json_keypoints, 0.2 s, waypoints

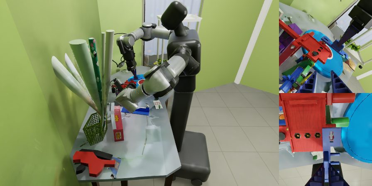R 322 -5 247, -18 -1 -98, 3 -100 1, 8. L 328 155 254, 21 -95 -21, -64 -30 70, 23. Camera 58 1124 886, 17 -81 -57, -98 -20 0
{"right": {"points": [343.9, -4.1, 365.1, 321.6, 8.6, 247.1, 322.3, -19.2, 247.2]}, "left": {"points": [301.8, 269.5, 279.3, 313.6, 148.5, 269.3, 341.6, 161.6, 238.8]}}

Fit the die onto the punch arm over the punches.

{"right": {"points": [338.7, -6.3, 362.6, 319.5, 4.1, 244.2, 319.9, -15.8, 244.1]}, "left": {"points": [301.7, 269.5, 279.4, 313.0, 148.4, 269.4, 341.7, 161.8, 238.2]}}
